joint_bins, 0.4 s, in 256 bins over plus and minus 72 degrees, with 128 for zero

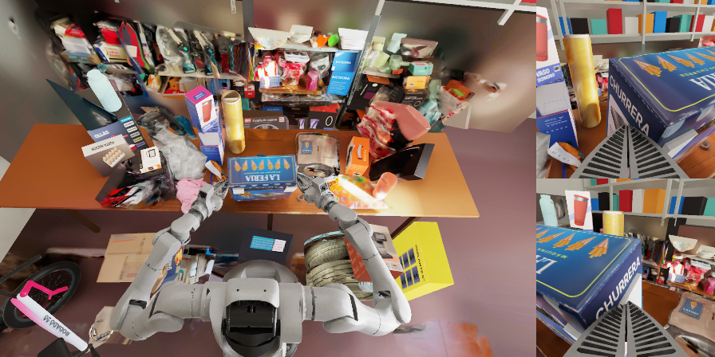R joints -84 -52 12 -133 55 -41 5, 579 -166 306, 79 50 -34, 54 -84 3, 0. L joints 89 43 -12 -147 -55 48 11, 540 155 303, 86 -38 -35, -41 -91 -1, 0. Camera -113 -27 1400, 53 0 -85, 2 -100 2

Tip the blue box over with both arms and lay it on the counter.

105 132 142 118 124 133 131 0 149 123 122 117 139 122 125 0
